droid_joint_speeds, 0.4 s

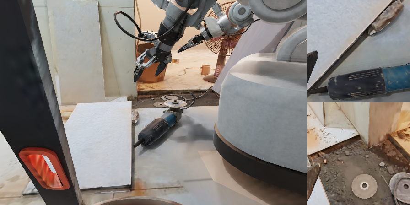R joints -114 72 28 124 11 -14 4, 315 -221 291, 83 10 -55, 13 -99 3, 101. L joints 95 -60 -7 -126 -39 43 -36, 282 147 233, 54 -10 -84, -17 -99 1, 101. Camera -50 672 379, 47 -81 -34, -87 -50 0

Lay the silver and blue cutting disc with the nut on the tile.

[0.00, 0.00, 0.00, 0.00, 0.00, 0.00, 0.00, 0.00, -1.22, 0.03, 0.97, 0.29, -1.76, -0.01, -1.27, 0.00]
